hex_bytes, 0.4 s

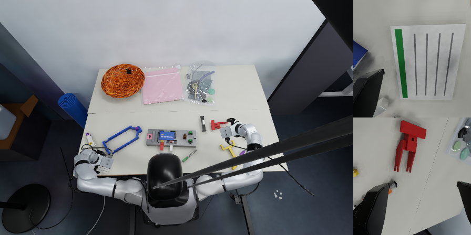R 262 870 433, -20 82 53, -29 -57 77, 62. L -429 1010 273, 1 100 1, -21 1 -98, 81. Camera 1046, -1 87 49, 100 2 0

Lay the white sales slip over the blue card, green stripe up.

8008008008008008004187F87FD884800800800007
